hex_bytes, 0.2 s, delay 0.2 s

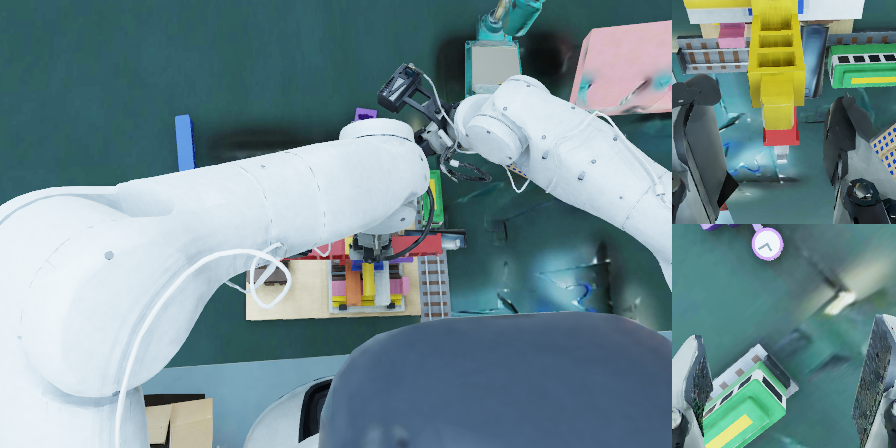R 136 918 405, -39 87 31, 62 0 79, 66. L 47 798 200, 2 100 2, -3 -2 100, 41. Camera 1050, 0 97 26, 100 0 0

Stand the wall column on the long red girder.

7E07E68B07F880880272C800800800800800800A71
